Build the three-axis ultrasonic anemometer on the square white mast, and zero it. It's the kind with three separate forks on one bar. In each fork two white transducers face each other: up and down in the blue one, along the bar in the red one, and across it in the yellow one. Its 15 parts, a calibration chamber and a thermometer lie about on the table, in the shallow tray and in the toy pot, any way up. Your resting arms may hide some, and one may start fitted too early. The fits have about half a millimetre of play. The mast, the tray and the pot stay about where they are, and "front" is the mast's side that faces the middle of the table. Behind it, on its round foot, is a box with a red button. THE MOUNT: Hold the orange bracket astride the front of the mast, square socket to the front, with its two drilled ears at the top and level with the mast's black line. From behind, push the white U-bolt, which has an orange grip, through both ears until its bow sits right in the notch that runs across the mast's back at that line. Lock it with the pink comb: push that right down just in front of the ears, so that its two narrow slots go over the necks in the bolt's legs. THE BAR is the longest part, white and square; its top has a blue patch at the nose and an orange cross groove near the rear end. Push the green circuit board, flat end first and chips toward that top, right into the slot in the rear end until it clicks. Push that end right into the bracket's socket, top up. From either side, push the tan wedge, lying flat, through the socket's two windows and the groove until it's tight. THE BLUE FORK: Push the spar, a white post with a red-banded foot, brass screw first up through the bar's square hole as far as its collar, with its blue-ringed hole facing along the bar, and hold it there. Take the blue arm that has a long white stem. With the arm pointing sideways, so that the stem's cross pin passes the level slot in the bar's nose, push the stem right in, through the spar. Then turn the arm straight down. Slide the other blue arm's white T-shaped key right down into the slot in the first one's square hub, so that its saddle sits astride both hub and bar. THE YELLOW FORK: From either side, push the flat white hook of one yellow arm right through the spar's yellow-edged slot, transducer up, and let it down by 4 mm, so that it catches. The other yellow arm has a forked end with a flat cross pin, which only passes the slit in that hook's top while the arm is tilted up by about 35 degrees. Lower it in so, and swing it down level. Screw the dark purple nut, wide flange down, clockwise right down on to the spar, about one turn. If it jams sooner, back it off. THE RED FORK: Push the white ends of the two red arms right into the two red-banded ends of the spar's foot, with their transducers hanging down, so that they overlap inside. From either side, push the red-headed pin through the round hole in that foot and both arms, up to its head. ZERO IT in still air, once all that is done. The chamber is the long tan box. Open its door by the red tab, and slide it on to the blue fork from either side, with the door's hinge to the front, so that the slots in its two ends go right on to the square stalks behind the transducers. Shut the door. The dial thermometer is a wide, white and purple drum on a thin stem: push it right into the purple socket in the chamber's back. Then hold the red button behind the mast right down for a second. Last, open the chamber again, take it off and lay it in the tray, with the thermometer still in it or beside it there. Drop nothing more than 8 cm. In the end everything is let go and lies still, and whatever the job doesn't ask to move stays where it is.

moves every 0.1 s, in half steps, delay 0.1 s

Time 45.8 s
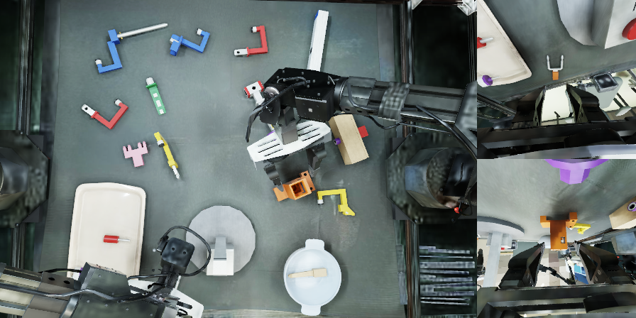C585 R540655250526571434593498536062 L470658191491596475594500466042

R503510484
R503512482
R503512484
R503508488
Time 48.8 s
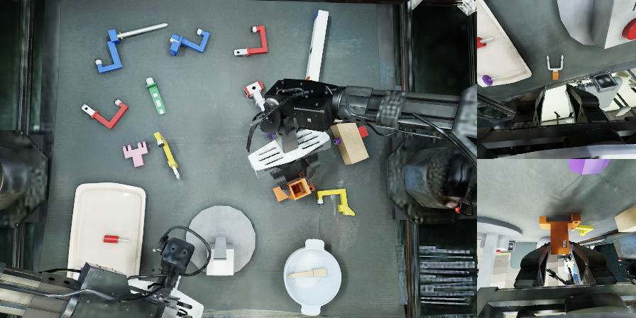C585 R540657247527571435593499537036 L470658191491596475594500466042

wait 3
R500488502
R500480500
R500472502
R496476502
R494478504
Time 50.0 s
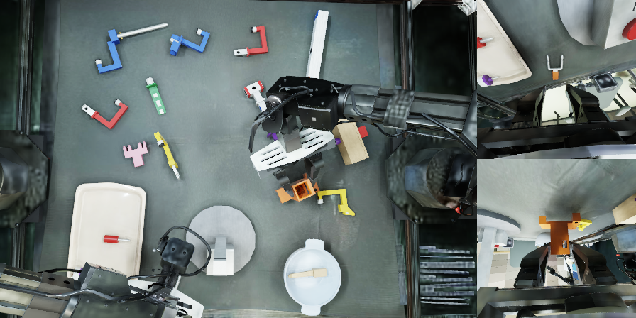C585 R541653247529570434592498538036 L470658191491596475594500466042

R494480502
R494486502
R494490502
R494490502
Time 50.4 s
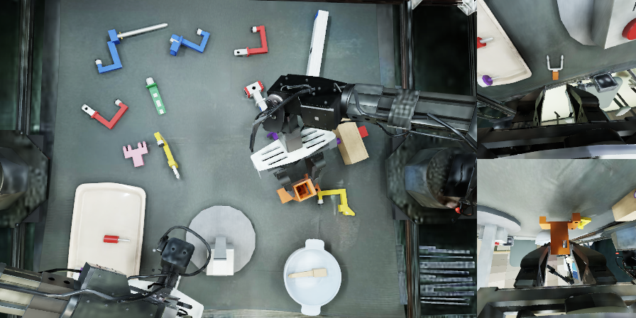C585 R541651247529570434592498538036 L470658191491596475594500466042

R494490504
R496492502
R496496502
hold
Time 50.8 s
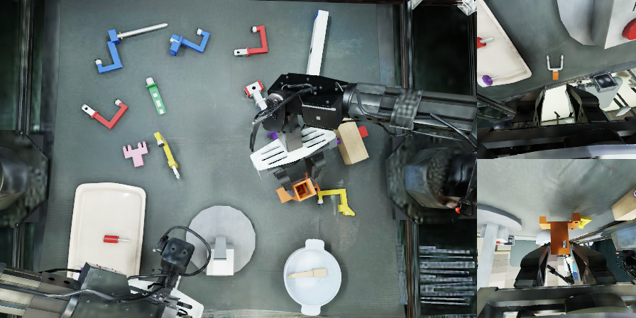C585 R541650247528570435592499538036 L470658191491596475594500466042

R498498502
R496498502
R498498502
R496498502
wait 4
L500516496498498502500
L502530492494496504500
L500530494
L496538496498498506500
L496538498498496504500
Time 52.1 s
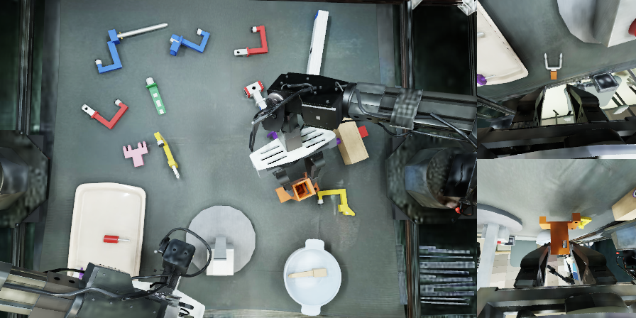C585 R540650247528571435593499538036 L470660189491596472595500468042

L496540500498496506500
L496532502
L496530502
L494530502
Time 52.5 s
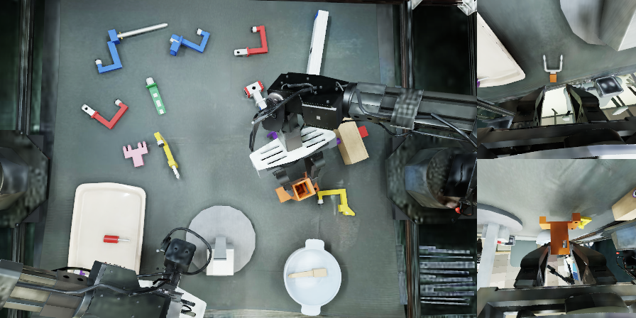C585 R540650247528571435593499538036 L470664188490595471595500469042

L494526502
L492526502
L492528500
L492526500
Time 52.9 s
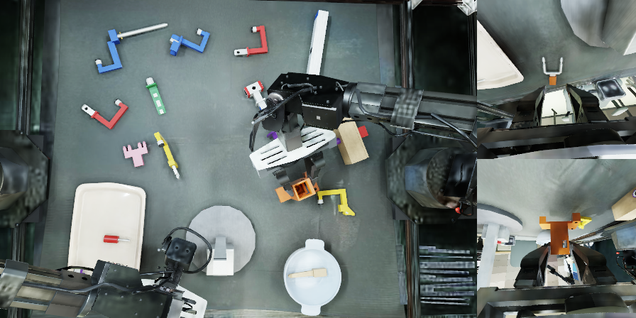C585 R540650247528571435593499538036 L471666188490595470595500470042

L492522500
L492518500
L490516503
L492514502
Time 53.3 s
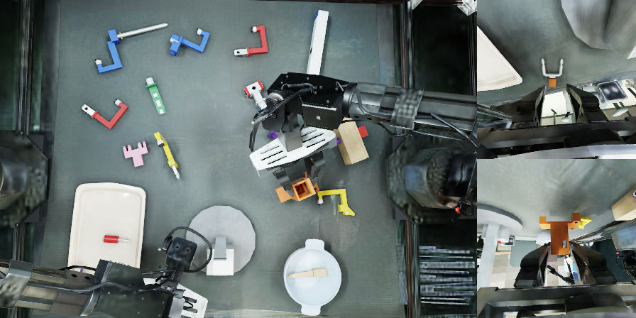C585 R540650247528571435593499538036 L471667188490595470596500470042

L490514501
L490514501
L490514501
L490514501
L490514503
L492512500
L492514502
L494510502
L492510502
L494508500
L494508500
L494508500
L494508500
L494508500
L494508498
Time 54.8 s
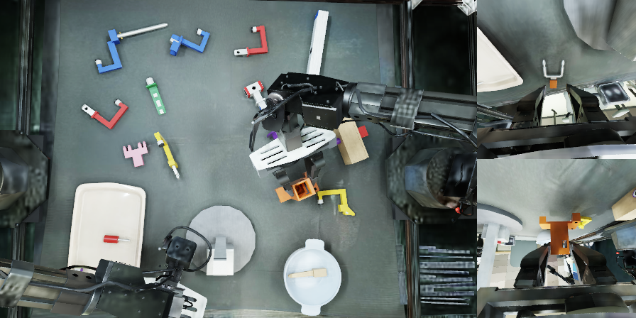C585 R540650247528571435593499538036 L470668188490595471595501470042

L496504498
L498502500
L498502498
hold
L496502498
L496502500
hold
hold
L496504498
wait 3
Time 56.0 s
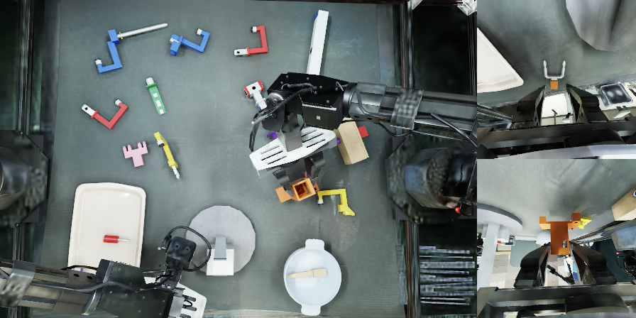C585 R540650247528571435593499538036 L470669188489595471595502470042

hold
hold
hold
hold
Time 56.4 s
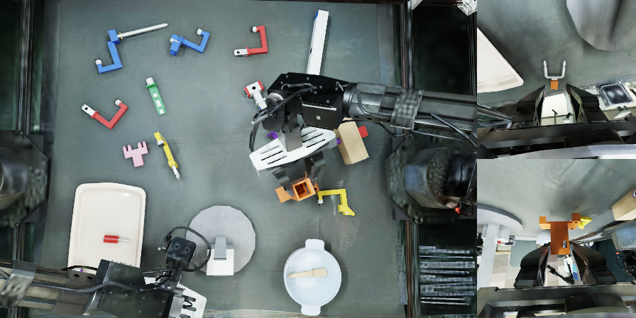C585 R540650247528571435593499538036 L470669188489595471595502470042

hold
hold
hold
hold
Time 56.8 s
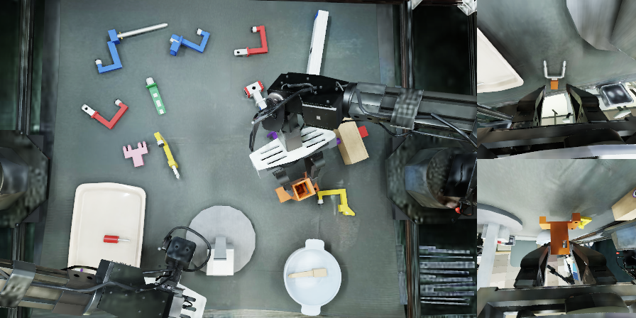C585 R540650247528571435593499538036 L470669188489595471595502470042

hold
hold
hold
hold
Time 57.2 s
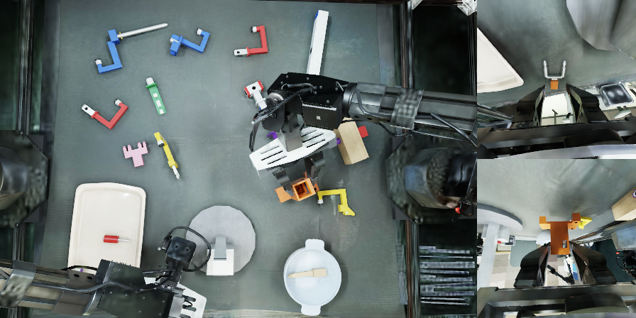C585 R540650247527571435593499538036 L470669188489595471595502470042

hold
hold
hold
hold
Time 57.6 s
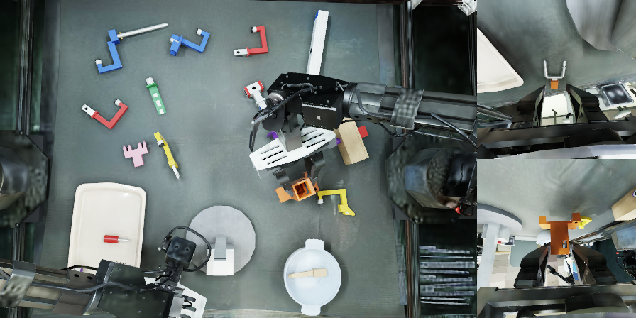C585 R540650247527571435593499538036 L470669188489595471595502470042

hold
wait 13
L498502500
L496508502
L494512502500502500500
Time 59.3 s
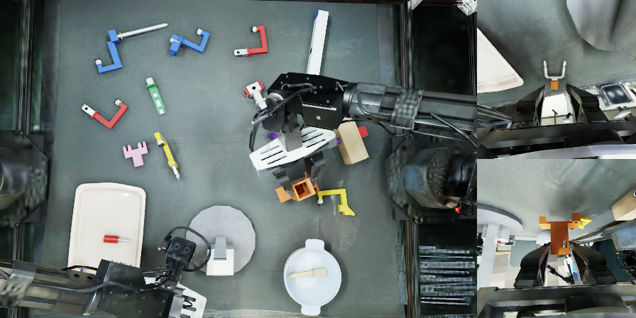C585 R540650247527571435593499538036 L470669188489595471595502470042

L492510502
L494506502
L494502502
L494504502
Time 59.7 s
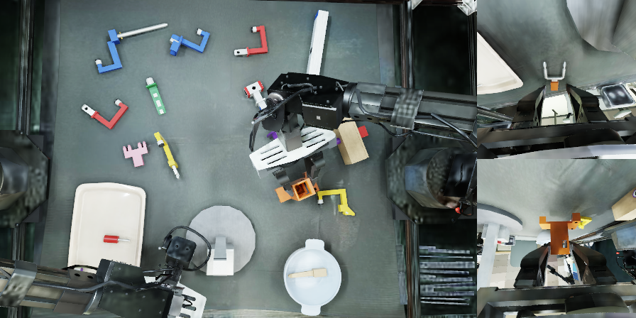C585 R540650247527571435593499538036 L470670188489595471595501469042

L494504502
L496502502
L494502502
L494504504
L494504502
L496502502
L496504502
L496504502
L496504502
L494504504
L496502502
L496502502502500502460
L494502502502502502460
L496502502500502502472
L500500500500500500486
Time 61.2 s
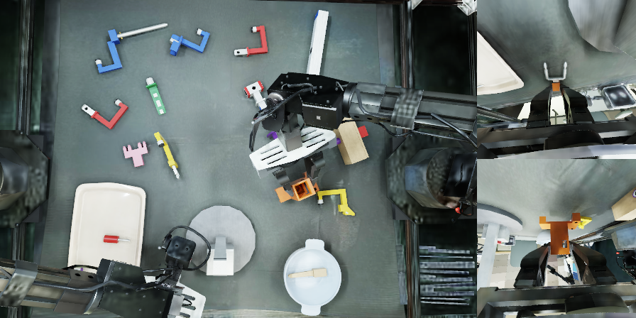C585 R540650247527571435593499538036 L469670188489595471595502469015

L500500500500500500486
L498502500500500500486
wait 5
R496486508498510498490 L498482500
R493474516496518498490 L498462500
R483464517492532496490 L501438488
R477460515490540495490 L510414473498504496490
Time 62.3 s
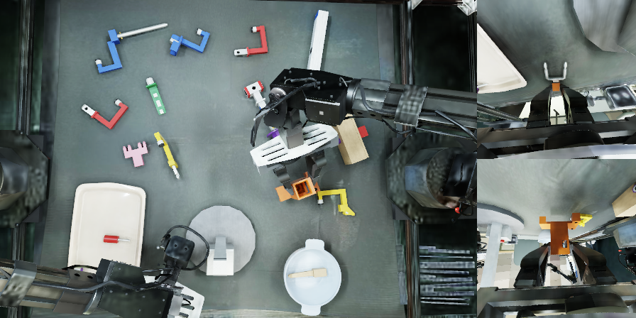C585 R540647248524569432595498532036 L468669188486595472595505469015

R476466507488538493490 L514406459496508494490
R478470501488534493490 L511406451496510494490
R484476499488530493490 L513408451496510494490
R482478497488528493490 L513408453498508494490
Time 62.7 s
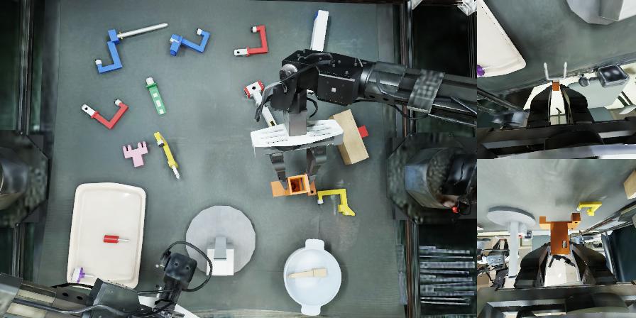C585 R536642249512564424599496512036 L469657182485595472593504464015

R482480499487528491490 L516404457498506494490
R480480497487528491490 L516404459498506494490
R488486499492520494490 L512434473
R486488501492520494490 L523438485500498496490
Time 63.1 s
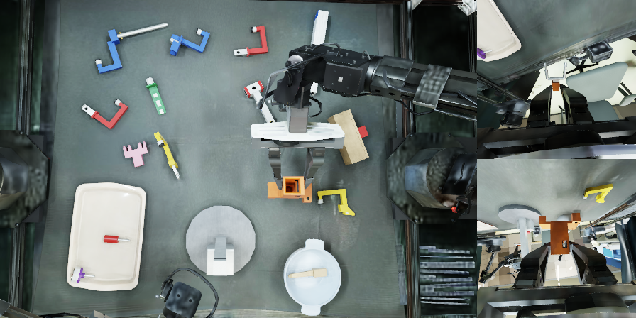C585 R533638248503558419600491497036 L470643175485595472592503460015

R482486499489524491490 L536432492502494496490
R480482499487526491490 L542424496504492498490
R478482499485526491490 L551434515504486498490
R478482499485528489490 L560442531504482496490
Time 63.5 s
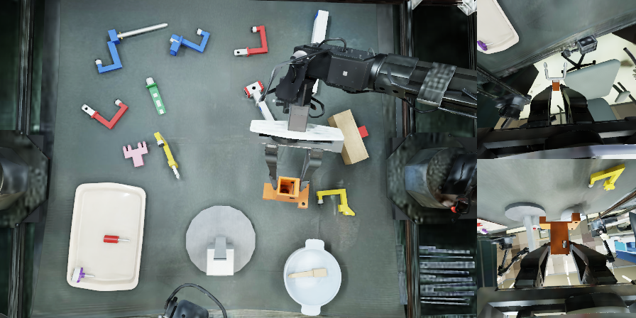C585 R530636248495554416598486486036 L475633173486595473592503462015

R478482501485528489490 L569450546504478496490
R478482501485528491490 L570458558504474496490
R478482501485526489490 L568464564504472498490
R478482501485526489490 L564470566502474498490
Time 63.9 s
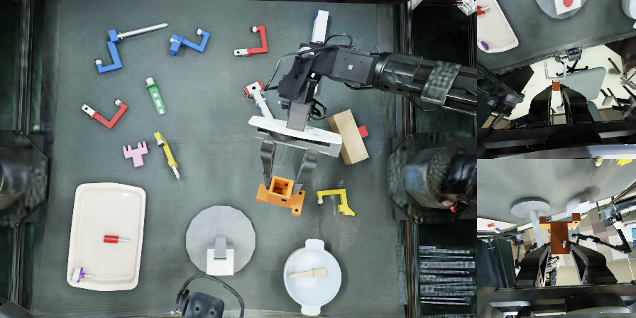C585 R526633247486547413594478473036 L485626179490596474596503473015

R474480502481530487490 L558472571502474498490
R470480504479532485490 L556474575502472496490
R478484505483524489490 L541480556502480496490
R476486505481526487490 L535484548502482498490
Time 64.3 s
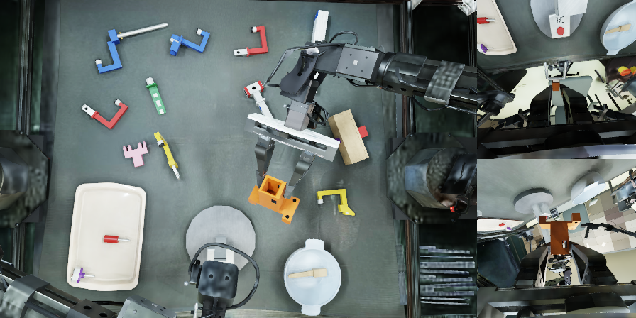C585 R522629247476540412587468462036 L494623190494597475599503487015

R472482506479530483490 L529484546502484498490
R468480508475534481490 L522486533502488498490
R468480508473532482490 L517488525502492496490
R469482510471532480490 L511490511
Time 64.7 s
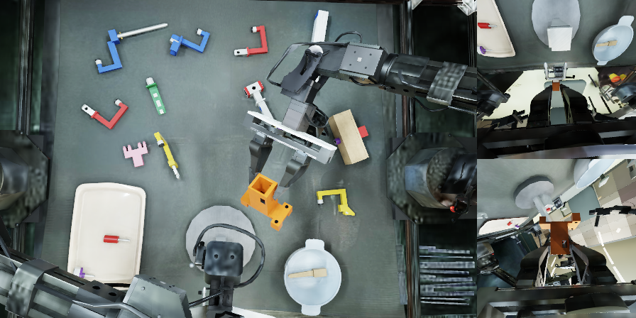C585 R517626247465532412576455453036 L497623196496597476600503494015

R469484510471532480490 L506488508
R471486512471532478490 L504488506
R471488512469532478490 L506488506
R473488512469530478490 L504488506
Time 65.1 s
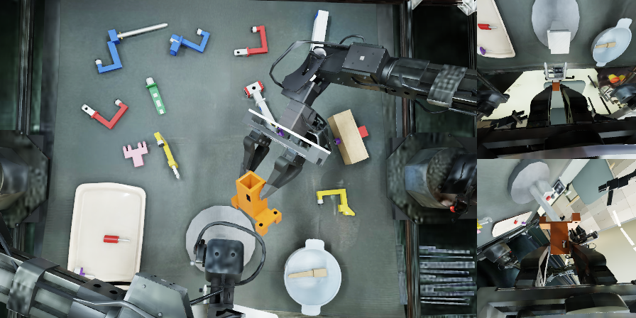C585 R512623248453523415561438450036 L498623196496597476600503494015

R473488514467528478490 L506488506
R475490510467526478490 L504488506
R474494508467524478490 L504488506
R476500505465524476490 L506488506
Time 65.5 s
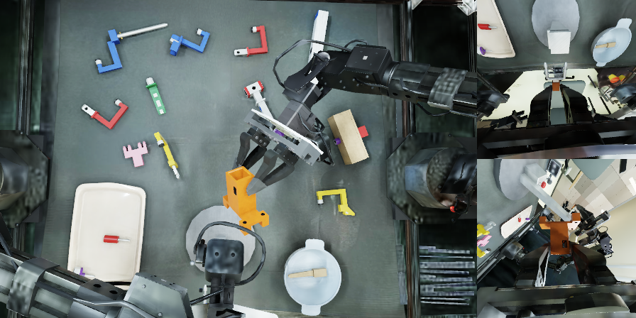C585 R507621250442514420544423454036 L498623196496597476600503494015

R478504501465522476490 L504488506
R478506499462520474490 L504488506
R478510497462518474490 L504488506
R480518493460516472490 L504488506
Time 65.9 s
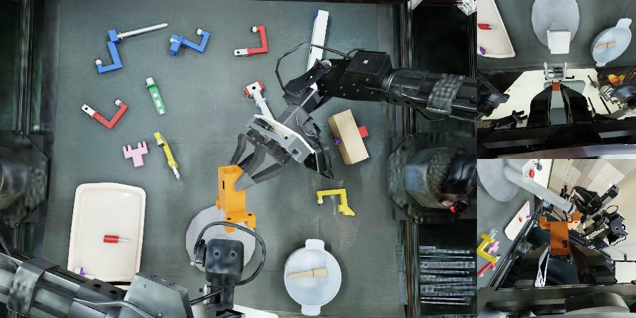C585 R504620251433507426528410466036 L498623196496597476600503494015

R483522489462514472490 L504488506
R485530477460510472490 L504488506
R486534469460508470490 L504488506
R490528475473504480490 L504488506
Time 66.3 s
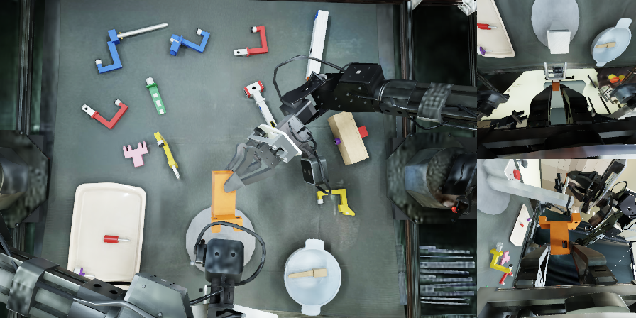C585 R501622249428502430512402485036 L498623196496597476600503494015

R496526474483500485490 L504488506
R499524476487500489490 L504490506
R500522474487498489490 L504488506
R500524474489498489490 L504490506
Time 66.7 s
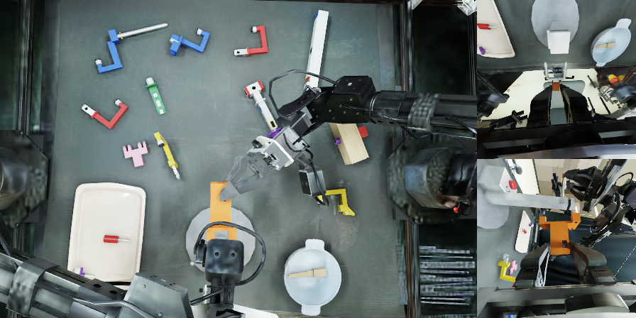C585 R500625245428500430506400494036 L498622196496597476600502494015

R501520478491500490490 L504490506
R501516482494502492490 L504490506
R501516480494500492490 L504490506
R501514480496500494490 L504490506
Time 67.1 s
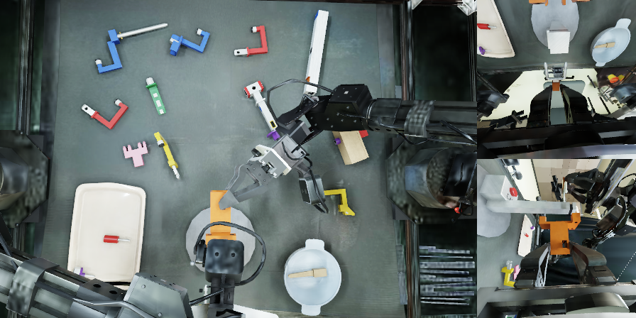C585 R500626242429500430503400497036 L498622196496597476600502494015

R501514482496500494490 L504490506
R501512488 L504490506
R500512494 L504490506
R502512496 L502492506
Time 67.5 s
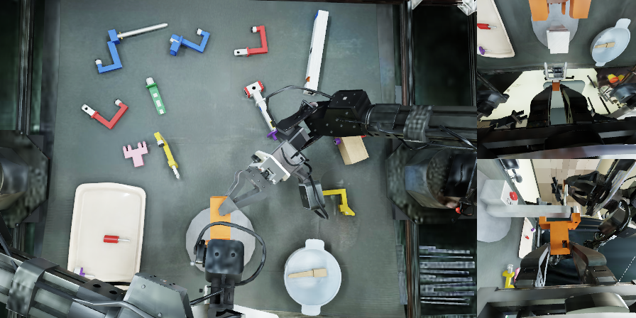C585 R499627239429500430502400497036 L498622196496597476600502494015

R502510496 L502492506
R502510496 L502492506
R502510496 L502494506
R502510496 L502492506
R502510498 L502492504
R500506498 L502492504
L502492504
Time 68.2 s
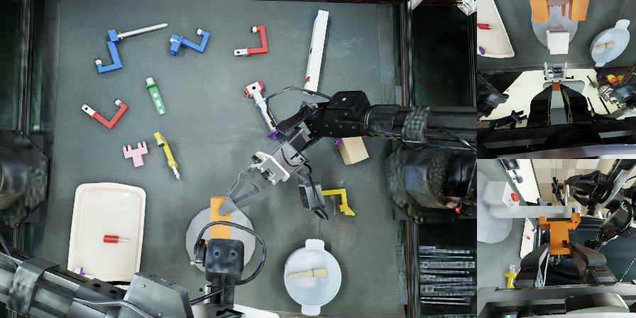C585 R500628239429500430501400498036 L498622196497597476600502495015

L502492504
L502492504
L502492504
L502492504
L502492504
L502492504
L500492504
L502492504
R502500500 L502490504
R500496500498502498490 L500492504
L502492504
R500496500 L502492504
R502494498 L502492504
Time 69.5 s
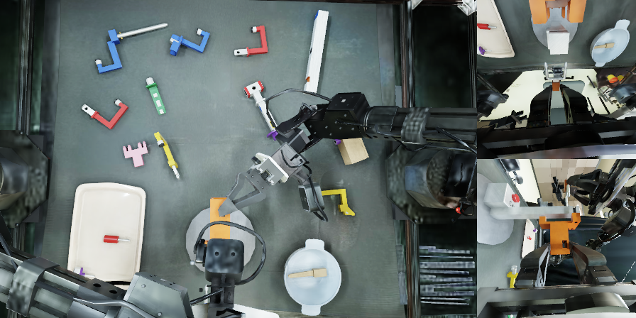C585 R499628239428501430499400499036 L498622196497597476600502495015

R502494498 L502492504
R502494494 L502492504
R500494494 L502492504
R500492492 L502492504
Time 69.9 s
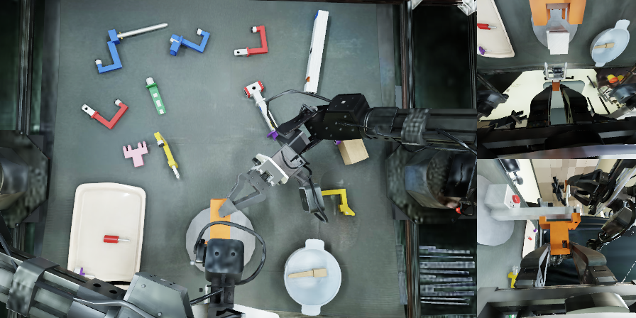C585 R500629238428501430499400500036 L498622197497597476600502495015

R500492494 L502492504
R502492492 L502492502
R502492492 L500492500
R502490492 L500492502
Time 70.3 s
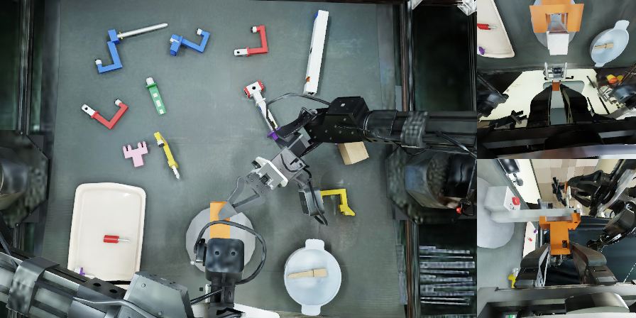C585 R499629237428501430498400500036 L498622197497597476600502495015

R500488494 L502494502
R500490492 L500494502
R499490490 L500494502
R499490488 L500494504
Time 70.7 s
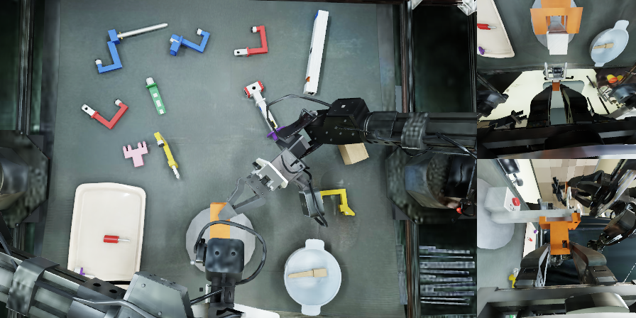C585 R499629237428501431498400500036 L498622197497597476600502495015

R501490486 L500494502
R501490484 L500494502
R501490480502498504490 L500494502
R503492480504496504490 L500492502
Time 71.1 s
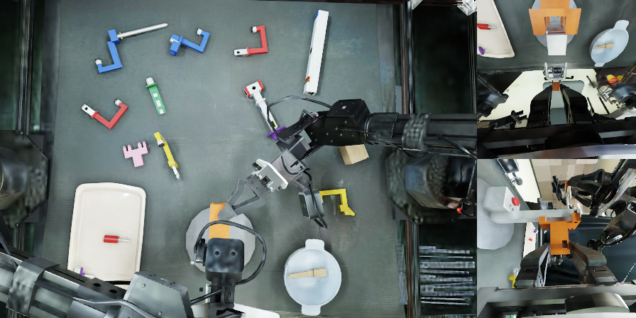C585 R499629237427501432498400501036 L498622197497597476600502495015

R505490480504496504490 L500494502
R505492480502494504490 L500494502
R505492480502494504490 L500494502
R503492480502494504490 L500494502
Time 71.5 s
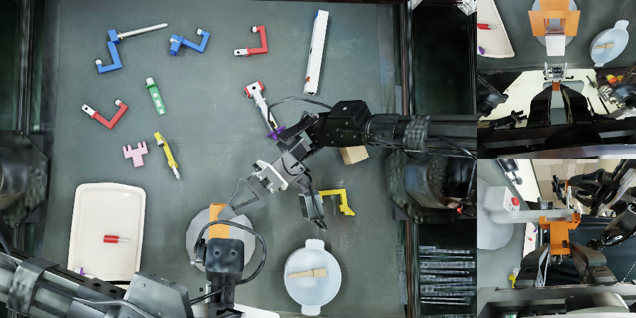C585 R499629236427501432498400500036 L498622197497597476600502495015

R503492480502494504490 L500494502
R505492480502494504490 L500492502
R503492480502494504490 L500494502
R503492482502496504490 L500494502
R503492480502494504490 L500494502
R505492482502494504490 L500494502
R503492486502496504490 L500494502
R503492488 L500494502
R503492488 L500494502
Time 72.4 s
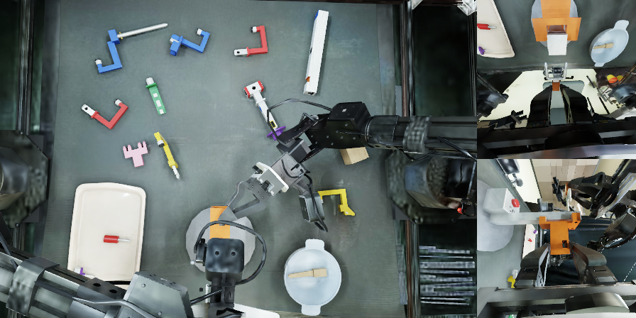C585 R499629235427501431499400500036 L498622197497597476600502495015

R501494490 L500494502
R502492492 L500494502
R501492490 L500494502
R502492492 L500494502
R502492492 L500494502
R502492492 L500494502
R502492492 L500494502
R502492492 L500492502
R502492492 L500494502
R502492492 L500494500
R502494494 L500494502
R500494496 L500494502
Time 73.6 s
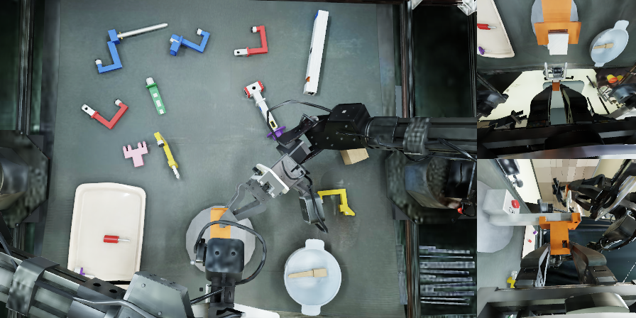C585 R500629234428501431499400499036 L498622197497597476600502495015

R500494498 L500494502
R502494498 L500494502
R502494498 L500494502
R500494500 L500494502
R500494500 L500494500
R502496500 L500496502
R502496500 L500494502
R500494500 L500494502
R502494500 L500494502
R502496500 L500494502
R500494500 L500494502
R500494502 L500492502
R500494502 L500494502
R500494502 L500492500
R500494502 L500494502
R500494502 L500492500
R500494502 L500494502
R500494502 L500494500
R500496502 L500494500
R500494502
R500496502 L500494502
R500496502 L500494500
R500496502 L500494500
R502494502 L500494500
R500494502 L500496500
R500496504 L500494500
R500496502 L500494500
R500496502
R500496504 L500496500
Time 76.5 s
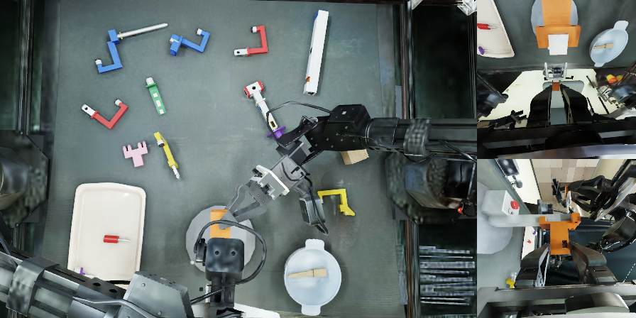C585 R500628234428501431500400499036 L498622197497597476600502495015

R500496502
hold
R500496502
R500496502
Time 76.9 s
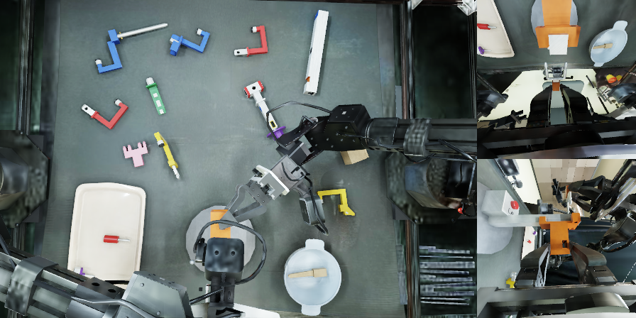C585 R500628234428501431500400499036 L498622197497597476600502495015

R500496504
hold
R500496504
R500496504
R500496502
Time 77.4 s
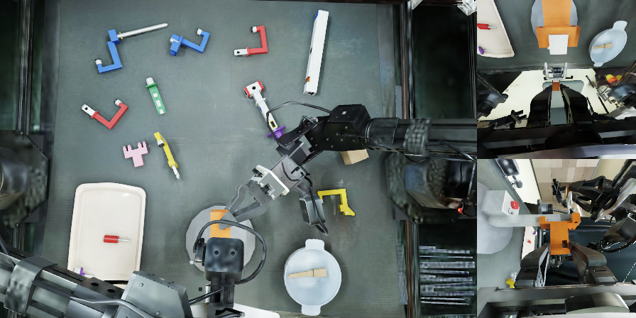C585 R500628234428501431500400499036 L498621197498597476600501495015

R500494504
R500496502
R500496502
R500496502
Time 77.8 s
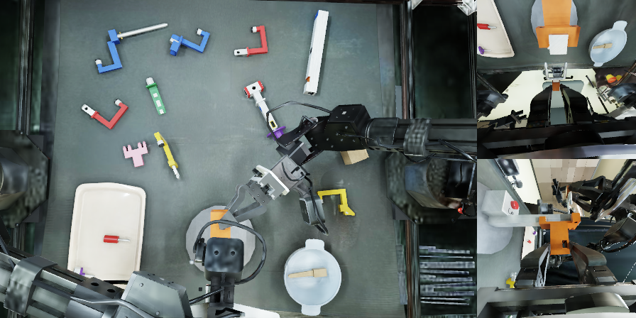C585 R500628234428501431500400499036 L498621197498597476600501495015

R500496502
R500496504
hold
R500496504
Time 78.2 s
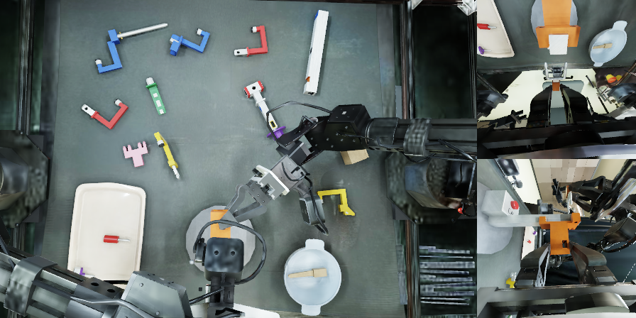C585 R500628234428501431500400499036 L498621197498597476600501495015

R500498504
R500496502
R500496502
R500496502
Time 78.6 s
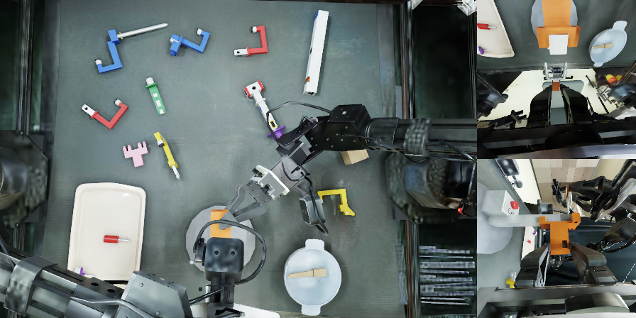C585 R500628234428501431500400499036 L498621197498597476600501495015

hold
R500496504
R500496504
hold
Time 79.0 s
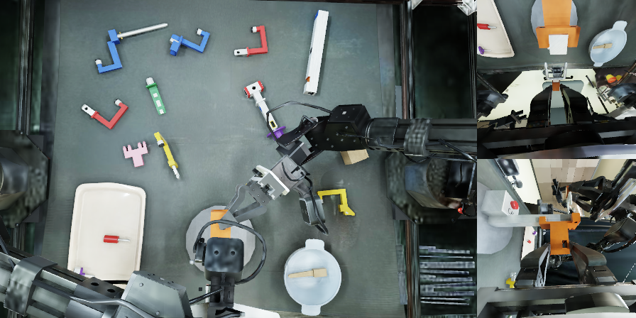C585 R500628234428501431500400499036 L498621197498597476600501495015

hold
hold
hold
hold
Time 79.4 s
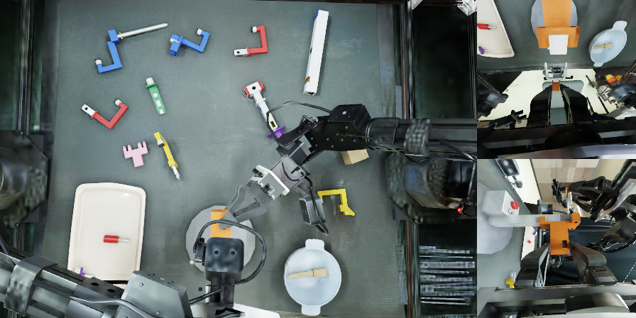C585 R500628234428501430500400499036 L498621197498597476600501495015

hold
hold
hold
hold
R500498502
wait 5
R500502498498500498490
R500502496
R502502494498498500490
R504502492
R504502492
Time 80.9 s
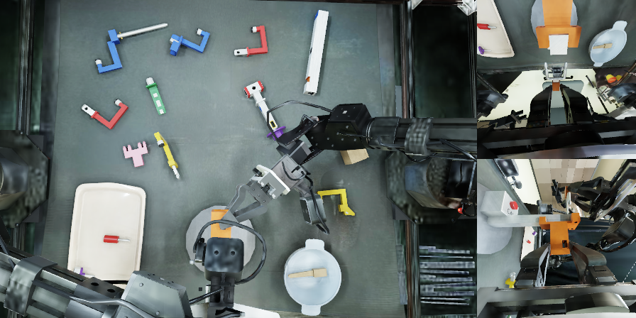C585 R500628234429500430500400500036 L498621197498597476600501495015

R504506492
R504506492
R502506494
R504504492
R504506492
R504506492
R504506492
R502504492
R504506492
R502504492
R504506492
R502506494
R502506492
R504506492
R504506492
R503504488500496498490
R505502482
R505500480500496500490
R505498476
